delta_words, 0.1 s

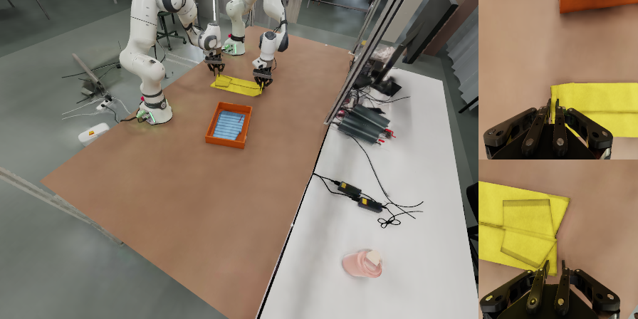R -141 857 1444, 0 100 0, -100 0 7, 32. L 203 819 1222, -1 100 1, -96 -1 29, 12. Camera 877, 4 81 58, 100 -5 0

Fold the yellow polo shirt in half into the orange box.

R left 2 down 6 near 3 tipaway 0 close 32 L right 0 close 12
